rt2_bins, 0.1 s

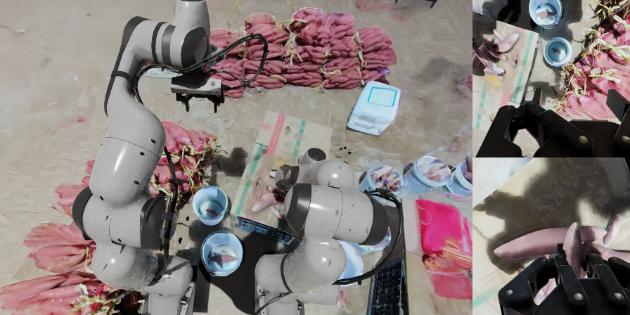R 418 -324 431, 0 0 -100, -62 78 0, 26. L 473 99 918, -8 0 -100, 0 100 0, 89. Camera -106 -26 1547, 54 0 -84, 4 -100 2

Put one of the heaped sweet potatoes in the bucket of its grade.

0 128 128 128 128 128 128 255 128 128 128 128 128 128 0
